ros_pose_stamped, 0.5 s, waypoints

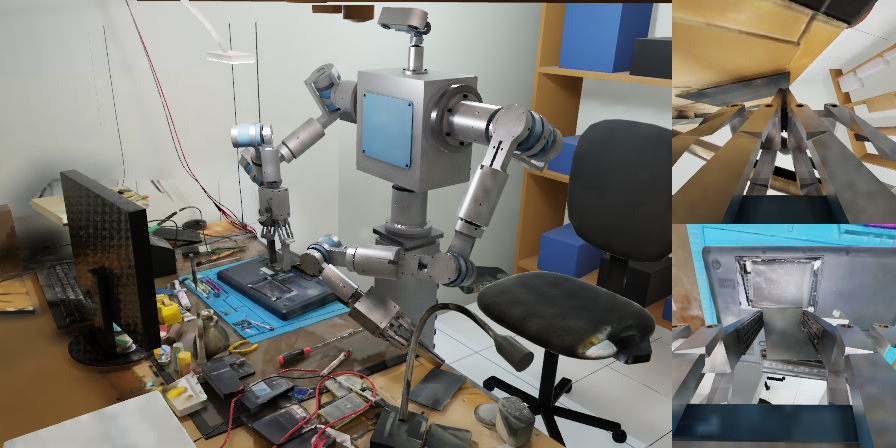R 345 -132 90, 0 11 -99, 16 -98 -11, 51. L 255 403 29, -42 76 -50, -91 -37 22, 0. Camera 1094 1239 773, -53 -78 -34, -83 56 0
right_pose: {position: {x: 0.3449, y: -0.1321, z: 0.0898}, orientation: {x: -0.995, y: -0.081, z: -0.005, w: 0.055}}
right_gripper: {position: 0.0506}
left_pose: {position: {x: 0.2554, y: 0.4030, z: 0.0292}, orientation: {x: -0.685, y: 0.528, z: 0.461, w: 0.196}}
left_gripper: {position: 0.0000}

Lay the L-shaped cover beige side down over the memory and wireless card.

right_pose: {position: {x: 0.3338, y: -0.1542, z: 0.0702}, orientation: {x: -0.998, y: -0.060, z: 0.000, w: -0.001}}
right_gripper: {position: 0.0086}
left_pose: {position: {x: 0.2554, y: 0.4032, z: 0.0292}, orientation: {x: -0.686, y: 0.528, z: 0.461, w: 0.197}}
